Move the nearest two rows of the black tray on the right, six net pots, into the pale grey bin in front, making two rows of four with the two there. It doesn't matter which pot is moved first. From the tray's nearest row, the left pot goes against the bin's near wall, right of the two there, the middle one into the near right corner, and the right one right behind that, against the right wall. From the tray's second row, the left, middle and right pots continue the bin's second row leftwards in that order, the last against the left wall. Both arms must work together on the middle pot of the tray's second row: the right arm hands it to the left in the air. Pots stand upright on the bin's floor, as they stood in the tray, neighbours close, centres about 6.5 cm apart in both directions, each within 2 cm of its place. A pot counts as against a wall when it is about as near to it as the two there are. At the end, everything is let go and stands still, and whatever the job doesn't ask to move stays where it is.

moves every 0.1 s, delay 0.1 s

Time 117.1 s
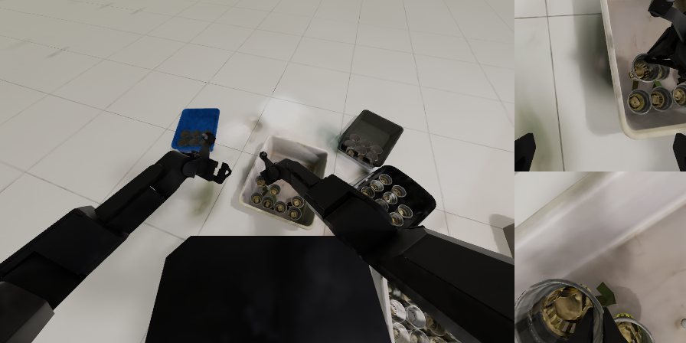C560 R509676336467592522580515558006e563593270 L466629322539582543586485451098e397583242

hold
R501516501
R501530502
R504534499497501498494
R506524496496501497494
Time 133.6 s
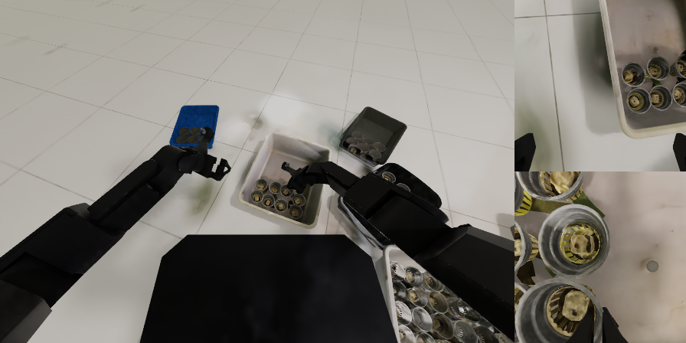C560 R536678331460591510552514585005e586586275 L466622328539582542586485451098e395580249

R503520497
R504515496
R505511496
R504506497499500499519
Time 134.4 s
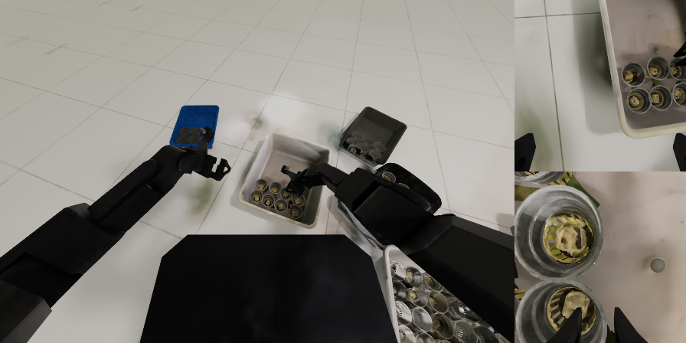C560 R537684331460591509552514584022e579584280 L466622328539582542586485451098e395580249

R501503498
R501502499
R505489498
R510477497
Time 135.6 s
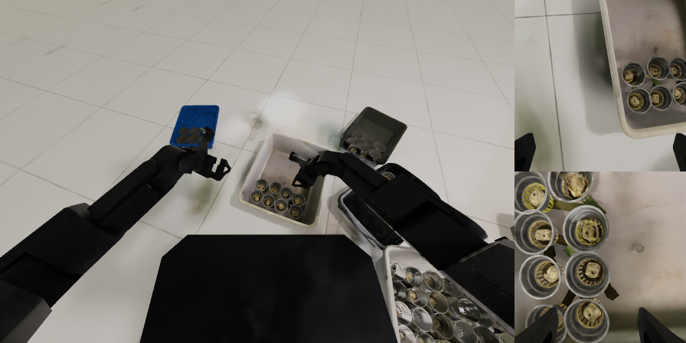C560 R542656330460591507551515585062e599585266 L466622328539582542586485451098e395580249

R514466495502500500531e518499482
R514466494501500500515e517498483
R510480495
R509495497
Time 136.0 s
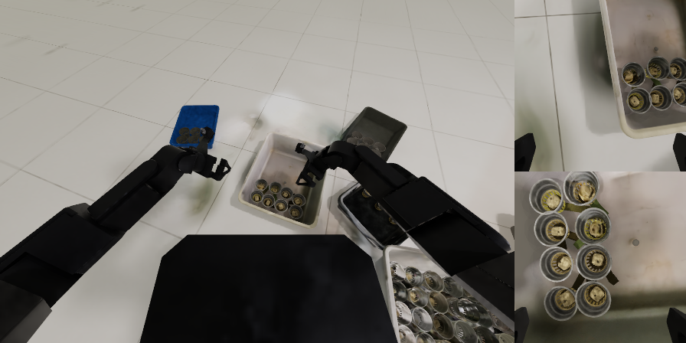C560 R544643329460591508551515585098e605583262 L466622328539582542586485451098e395580249

R508503495
R508503495
R508503495
R508504495
R508503496
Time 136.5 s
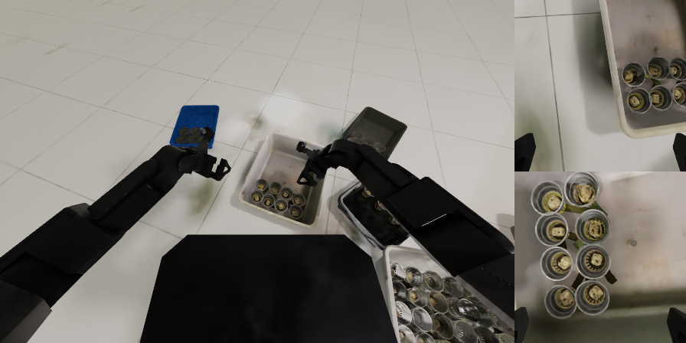C560 R545642329460591508551514585099e606583262 L466622328539582542586485451098e395580249

R505502498
hold
hold
hold
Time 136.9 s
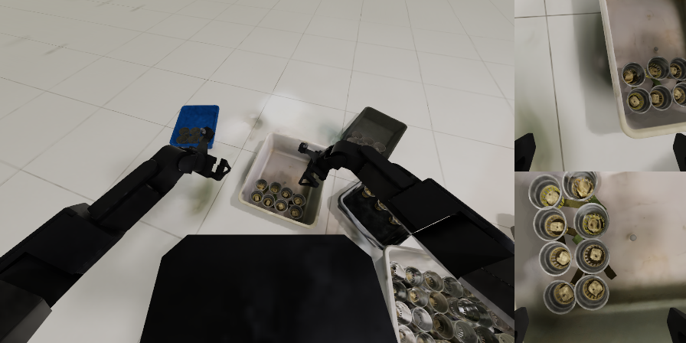C560 R547643328461592508551514585099e606583261 L466622328539582542586485451098e395580249

hold
hold
hold
hold
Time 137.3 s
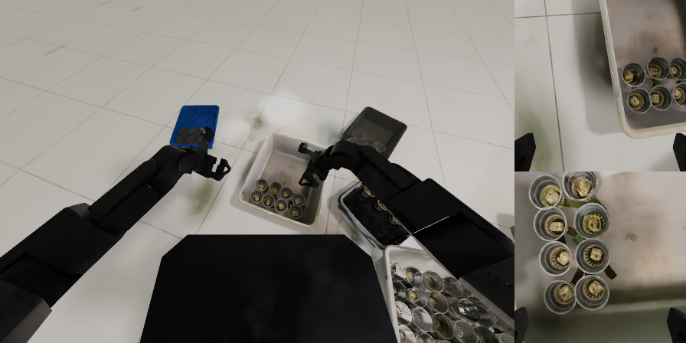C560 R547643328461592508551514585099e606583261 L466622328539582542586485451098e395580249

hold
hold
hold
hold
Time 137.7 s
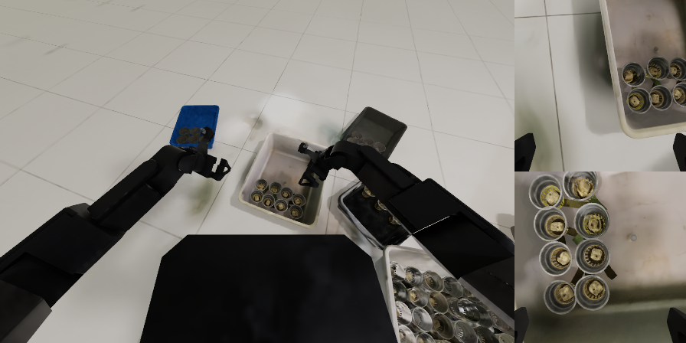C560 R547643328461592508551515585099e606583261 L466622328539582542586485451098e395580249

hold
hold
hold
hold
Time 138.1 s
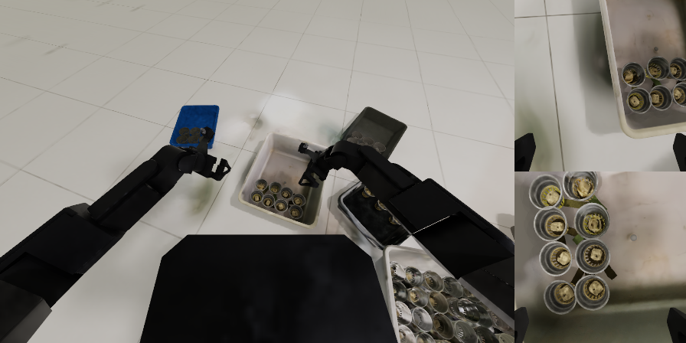C560 R547643328461592508551515585099e606583261 L466622328539582542586485451098e395580249

done
